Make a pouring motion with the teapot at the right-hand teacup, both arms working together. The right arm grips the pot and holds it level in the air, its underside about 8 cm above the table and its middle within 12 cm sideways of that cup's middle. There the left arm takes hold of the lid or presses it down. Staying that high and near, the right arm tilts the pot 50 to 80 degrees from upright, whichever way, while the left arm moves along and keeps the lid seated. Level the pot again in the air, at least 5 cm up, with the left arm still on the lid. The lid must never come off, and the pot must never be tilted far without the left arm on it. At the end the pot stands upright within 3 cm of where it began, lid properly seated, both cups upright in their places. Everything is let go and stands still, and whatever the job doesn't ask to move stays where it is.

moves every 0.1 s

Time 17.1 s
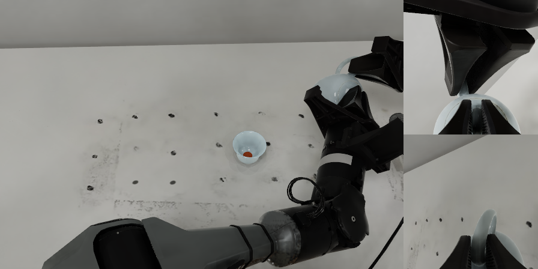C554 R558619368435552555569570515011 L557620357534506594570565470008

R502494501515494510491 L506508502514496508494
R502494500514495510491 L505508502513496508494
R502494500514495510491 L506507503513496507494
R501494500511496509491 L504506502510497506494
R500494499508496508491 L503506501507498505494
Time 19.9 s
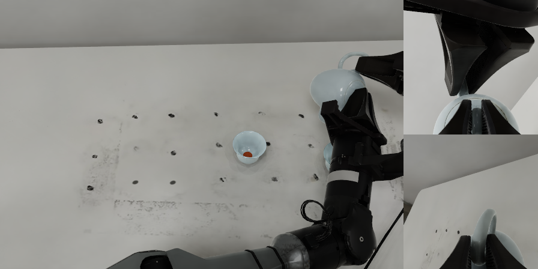C554 R561618369425531559558573535011 L560622359528488595563577491007

hold
hold
hold
R499499499499500500491 L500501499499500500494
R498499499498500499491 L499500499498500499494
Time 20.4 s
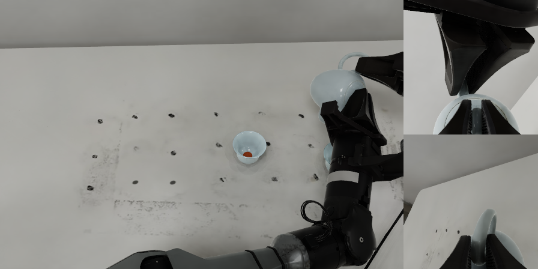C554 R561618369425531559558574535011 L560622358529488595563577490007

R497499499495501497491 L498499498495501497494
R497499500492502495491 L496498498492502496494
R496501500488504492491 L494497498487504493494
R495502500485505489491 L494498497483505491494
R495503501483506487491 L494497497480506490494
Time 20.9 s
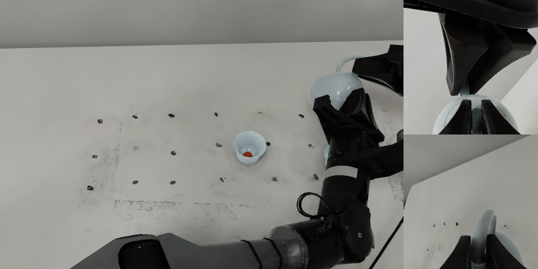C554 R559618368428541556561576524011 L558620357531497595567572480007

R495503501481507486491 L493497498479507489494
R495504502481507485491 L492497499478507489494
R496504502481508485491 L492497500478508489494
R496504502482508485491 L492498500478508489494
R497504502482508485491 L492497501479508489494
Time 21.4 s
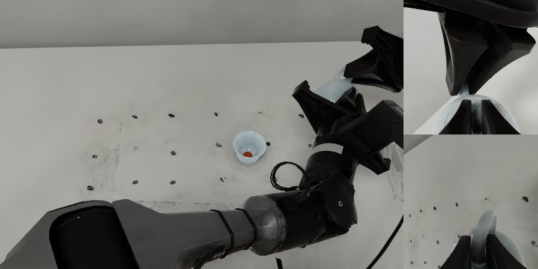C554 R556620366441568543574567494011 L554619355541522588574549453007

R497503503483507485491 L492497502479507489494
R496503503484507485491 L491496502479507489494
R497502504490505489491 L493498503486504493494
R496504505490504490491 L492500504487504494494
R495504506490504489491 L491500505486504493494
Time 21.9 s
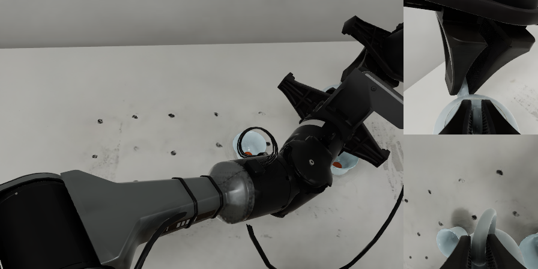C554 R555621364455585527581552473011 L553618353552537577574525438007

R494503507493504491491 L490499506488503494494
R494502508493504491491 L490498506488503494494
R494502508493503491491 L489498506488503494494
R493501509495502492491 L489498508491502496494
R494500511499501494491 L490498509494501497494
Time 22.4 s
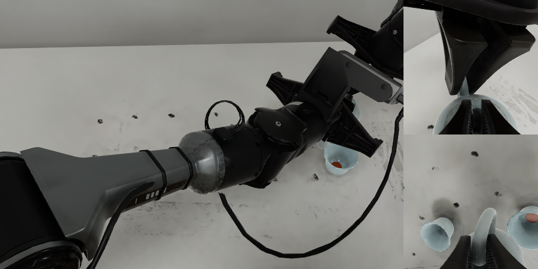C554 R555623362465593512584536459011 L551618353560546565572504431007

R494499512503500496491 L492498509
R495498512505499498491 L494498508
R495498511506498499491 L494497508502499502494
R495497512506498499491 L494497508503499502494
R495497512506498499491 L494497508503499502494
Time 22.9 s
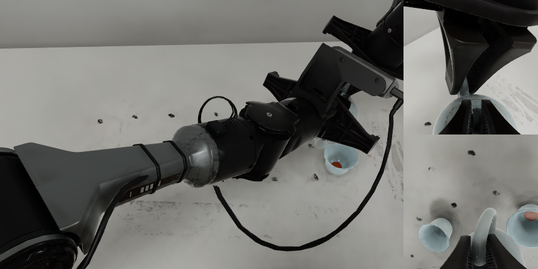C554 R554623362467594510584534458011 L550618353561547563572501430007

R496497511506498499491 L494497508503499502494
R498498510505499499491 L496498506502499502494
R499499508505499499491 L497498504
R500499507504500500491 L498498504503499501494
R501499506 L500498502
